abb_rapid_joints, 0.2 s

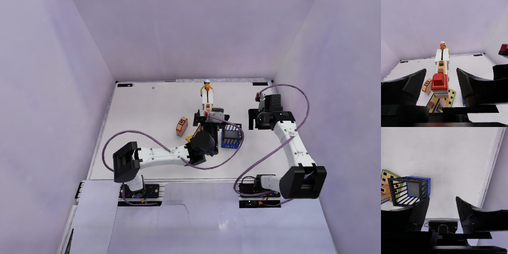R joints 0 72 63 -48 -1 0, 292 -306 164, 54 0 -84, 1 -100 0, 74. L joints -75 95 68 50 -72 25, 266 -41 334, 99 -3 12, -2 -100 -7, 81. Camera -178 27 953, 51 1 -86, 0 -100 -2
T_ROB_R: MoveAbsJ [-0.2,71.6,62.5,-47.9,-0.6,-0.5], vmax, fine, tool0;
T_ROB_R: g_MoveTo 73.8;
T_ROB_L: MoveAbsJ [-74.8,95.2,68.0,49.8,-71.7,25.5], vmax, fine, tool0;
T_ROB_L: g_MoveTo 81.5;

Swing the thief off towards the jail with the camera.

T_ROB_R: MoveAbsJ [-0.2,71.7,63.1,-47.6,-0.6,-0.5], vmax, fine, tool0;
T_ROB_R: g_MoveTo 74.7;
T_ROB_L: MoveAbsJ [-74.8,96.0,65.2,53.9,-72.0,22.2], vmax, fine, tool0;
T_ROB_L: g_MoveTo 81.7;
